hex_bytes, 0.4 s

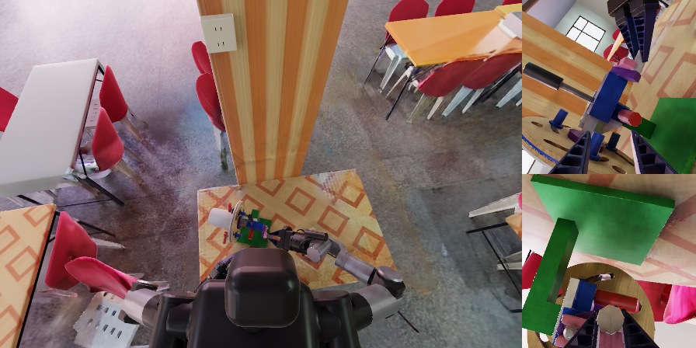R 24 1180 289, -68 65 33, -21 25 -94, 19. L -131 1152 191, 70 -6 71, 41 85 -33, 35. Camera 1314, -2 88 48, 100 2 0

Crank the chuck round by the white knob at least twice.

7207DE73F800800800EB5800800800800800800A6B
